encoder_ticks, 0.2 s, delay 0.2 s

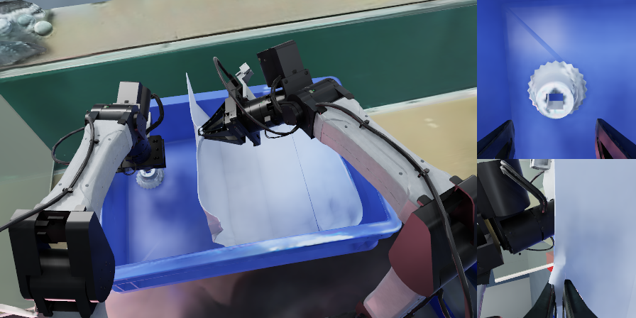R joints 16 99 89 -36 -52 48, 382 -5 263, 19 87 -45, -5 -44 -89, 9. L joints -15 121 104 -60 -7 -10, 448 145 94, 25 5 -97, -8 -99 -7, 61. Camera 4 26 788, 50 -12 -86, -24 -97 0
2232,3171,3057,1633,1459,2590,9,1874,3420,3227,1363,1973,1936,61

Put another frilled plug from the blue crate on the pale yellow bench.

2232,3171,3057,1633,1459,2590,0,1871,3419,3218,1368,1961,1932,62
